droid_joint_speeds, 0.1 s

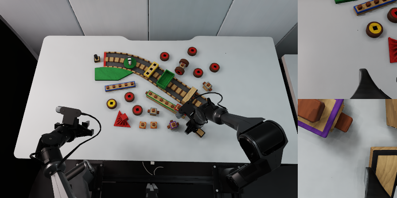R joints 29 105 -43 -2 33 -16, 232 -169 21, 0 1 -100, 71 -70 -1, 31. L joints 35 50 -23 -44 46 72, 197 314 172, 56 -10 -82, -17 -99 0, 37. Camera -5 37 954, 37 1 -93, 2 -100 0

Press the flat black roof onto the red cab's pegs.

[0.02, -0.17, -0.01, 0.03, 0.19, 0.00, 0.84, 0.00, 0.00, 0.00, 0.00, 0.00, 0.00, 0.62]
